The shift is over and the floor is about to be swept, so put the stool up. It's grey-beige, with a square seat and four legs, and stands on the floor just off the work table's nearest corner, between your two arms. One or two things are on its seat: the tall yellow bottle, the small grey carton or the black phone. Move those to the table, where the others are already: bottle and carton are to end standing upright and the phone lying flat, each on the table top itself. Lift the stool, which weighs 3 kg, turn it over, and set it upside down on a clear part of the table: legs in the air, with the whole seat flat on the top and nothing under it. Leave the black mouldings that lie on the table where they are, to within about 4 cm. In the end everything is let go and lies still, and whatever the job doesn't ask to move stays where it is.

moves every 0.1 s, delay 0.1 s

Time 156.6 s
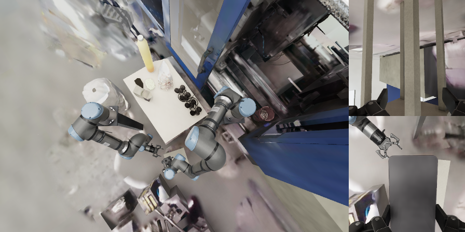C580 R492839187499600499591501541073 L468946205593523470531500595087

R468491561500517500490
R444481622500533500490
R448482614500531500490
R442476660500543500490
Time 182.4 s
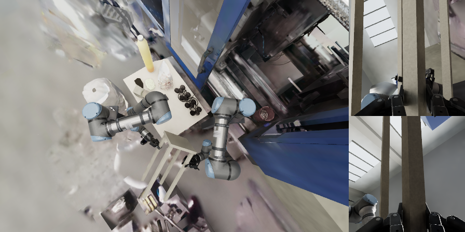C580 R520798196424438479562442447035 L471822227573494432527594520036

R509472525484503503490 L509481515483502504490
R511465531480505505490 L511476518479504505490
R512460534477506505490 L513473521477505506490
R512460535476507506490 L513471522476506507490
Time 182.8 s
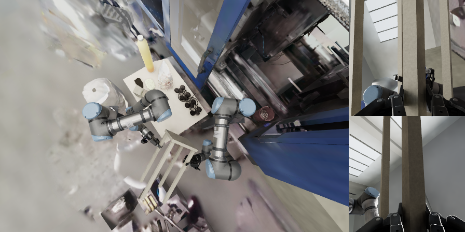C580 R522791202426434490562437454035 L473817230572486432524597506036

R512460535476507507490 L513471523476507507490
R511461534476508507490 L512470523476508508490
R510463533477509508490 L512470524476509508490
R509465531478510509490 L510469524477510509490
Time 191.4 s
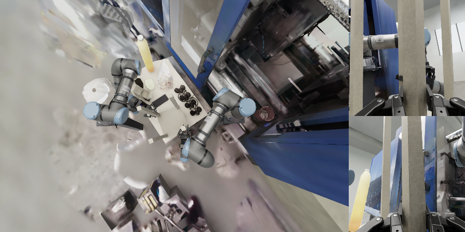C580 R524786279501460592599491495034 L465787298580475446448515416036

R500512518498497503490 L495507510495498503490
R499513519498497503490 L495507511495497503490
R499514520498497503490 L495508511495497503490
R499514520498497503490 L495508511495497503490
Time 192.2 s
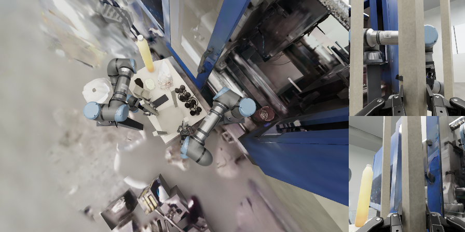C580 R523793288498465594600496501034 L463791303585477452452508412036

R500512516499497502490 L496508508496498502490
R500509511 L497505506497498501490
R500509510 L497506505497499501490
R500509508 L498506504497499501490
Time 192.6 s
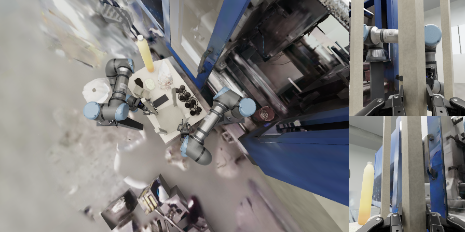C580 R523795291496466594600498503034 L462793305586477454454505411036

R501509508500499501490 L498507503497499501490
R501509507 L498507503497499501490
R501509507 L498507502497499501490
R501508506 L498506502
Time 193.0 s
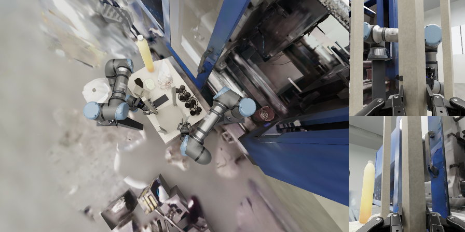C580 R523797293495467594600499505034 L461795307587478456455504411036

R501508506500499501490 L498506502
R501507505 L498505501
R501507505 L498504501
R501506504 L498504501497500500490
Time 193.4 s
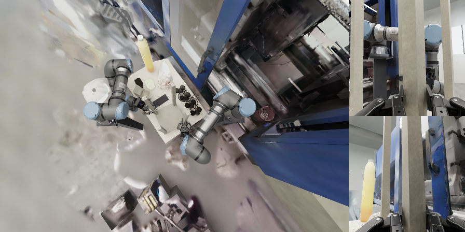C580 R523799294495467594600500505034 L461796307587478456456503410036

R501505504 L499503500
R501505503 L499503500
R501504503 L499502500
R501504503 L499502500
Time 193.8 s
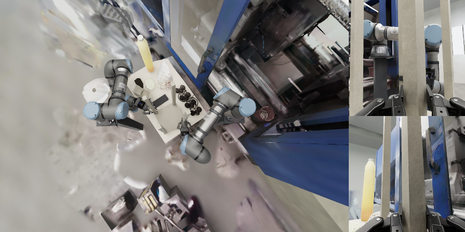C580 R523800295495468594600500506034 L461797308587478457456503410036

R501504503500500500490 L499502500498500500490
R501504503 L499502500
R501504503 L499502500
R501504503 L499502499
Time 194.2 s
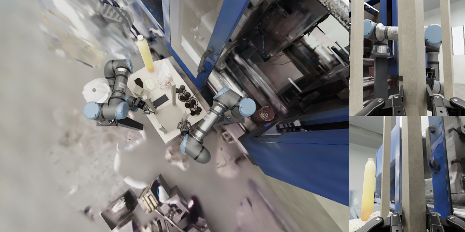C580 R523801296494468595600500506034 L461798308588478457457502410036

R501504503 L499502499498500500490
R501504503501499500490 L499502499
R501504503 L499502499
R501504503 L499502500498500501490
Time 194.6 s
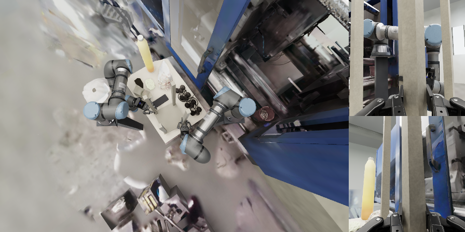C580 R523802297494468595600500506034 L461798309588478458457502410036

R501503502 L499502499
R501502501 L499501499
hold
hold
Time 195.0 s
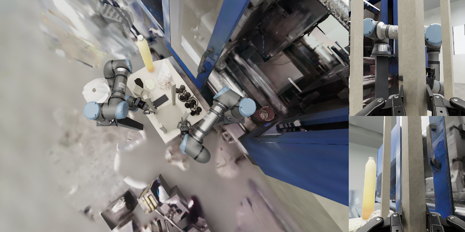C580 R522803297493468595600501507034 L461799309588479458457501410036

hold
L499499498
L499499498
hold
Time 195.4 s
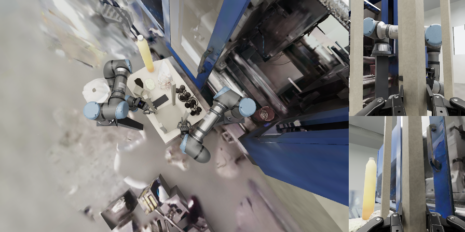C580 R522803297493468594600500507034 L461799309588479458457501410036

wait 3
R502502500 L500501500
R501503500 L500503500
R501504500 L500504500
R501505500 L500505500
R501504500 L500504500
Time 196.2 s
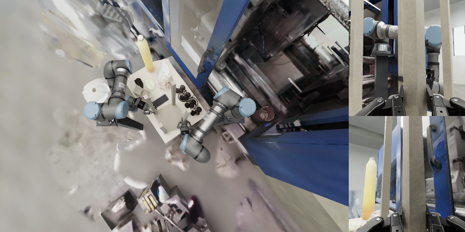C580 R522803297493467594600500507034 L461800309588478458457500410036

R502504500 L500504500
R502503500 L500503500
R502503500 L500503500
R502503500 L500503500
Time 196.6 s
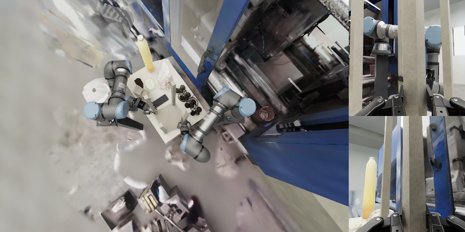C580 R522804297493467594600500507034 L461801309588478458457500410036

R502503500 L500503500
R501503500 L500503500
R501503500 L500503500
R501503500 L500503500
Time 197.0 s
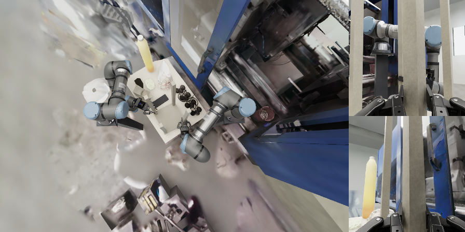C580 R522805297493467594600500507034 L461801309588478458457500410036

R502503500 L500503500
R502503500 L500503500
R502503500 L500503500
R502503500 L500503500
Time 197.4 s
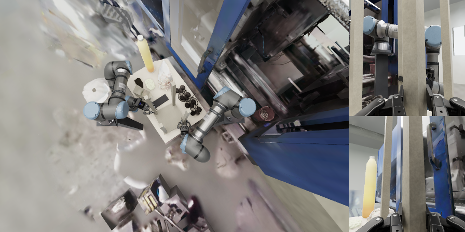C580 R522806297493467594600500507034 L461802309588478458457500410036

R502503500 L500503500
R502503500 L500503500
R502503500 L500503500
R502503500 L500503500
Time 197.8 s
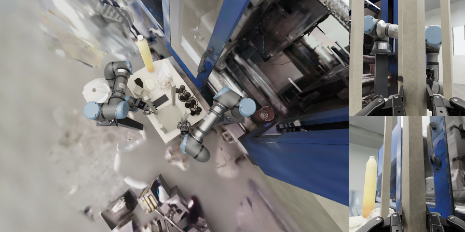C580 R522807297493467594600500507034 L461803309588478458457500410036

R502503500 L500503500
R500500500 L500500500
R500500500500500500490
R500499501 L501499500
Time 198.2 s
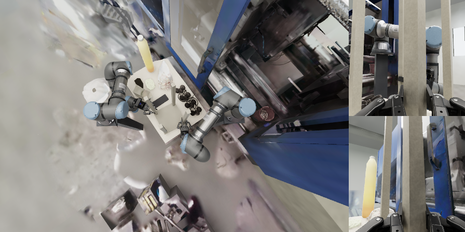C580 R522807297493467594600500507034 L461803309588478458457500410036

R499499501
R498499501 L502498500
R498499501 L502498500
R498499501500500500530 L502498500500500500528
R497499501500500500530 L501498500500500500528
R497499501500500500530 L501499500500500500528
R497499500500499500530 L501499500500500500528
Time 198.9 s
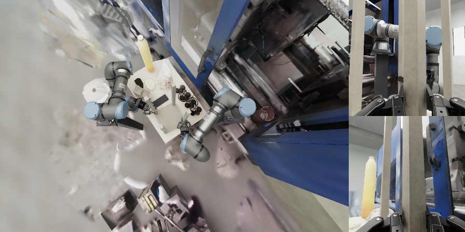C580 R522807297493466594600500507034 L461802309588478458457499410044

R499500500499500500530 L501500500500500500520
R499500500499500500516 L501500500500500500506
hold
hold
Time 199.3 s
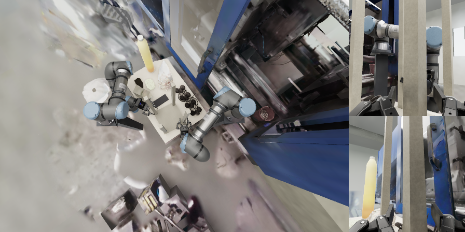C580 R522807297493466594600499507064 L461802309588478458457499410064

hold
hold
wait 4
R502489483500500500524 L484488508500500500524
R503477465500500500524 L468477515500500500524
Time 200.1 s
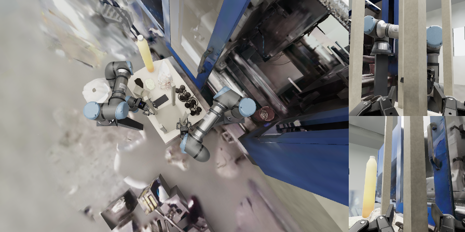C580 R522806297493467594600499507064 L461802309588478458457499410064

R504466449500500500524 L453466522500500500524
R505459437500500500524 L443460526500500500523
R504467449500500500517 L454468521500500500509
R503476464 L468478514
